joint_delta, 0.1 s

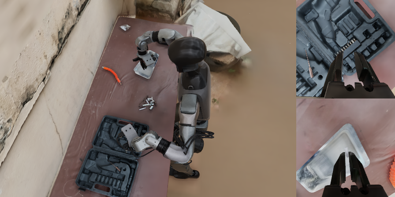R joints -73 -64 75 48 3 -53 70, 265 -252 57, -14 17 -98, 77 64 0, 6. L joints -4 65 13 -25 -18 59 -57, 231 240 69, 35 -36 -87, -72 -70 0, 22. Camera 73 674 1119, 10 -55 -83, -98 -19 1

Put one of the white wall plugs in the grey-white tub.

R528513504513475555456494 L478486451425493543524514
